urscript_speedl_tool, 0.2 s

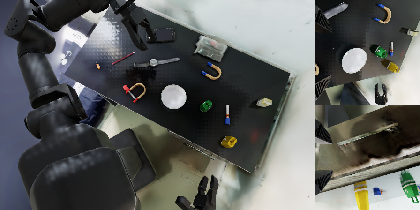R 251 831 -176, 41 50 76, 48 -83 28, 46. L -30 612 392, 51 62 -59, -45 -39 -80, 73. Camera 808, 0 98 21, 100 0 0

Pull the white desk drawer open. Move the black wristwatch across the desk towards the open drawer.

speedl(in_tool([0.013, -0.106, 0.102, 0.27, -0.02, -0.84]), a=5) # right
rq_move(168) # right
speedl(in_tool([-0.074, -0.064, 0.050, 0.71, -0.43, -0.59]), a=5) # left
rq_move(72) # left
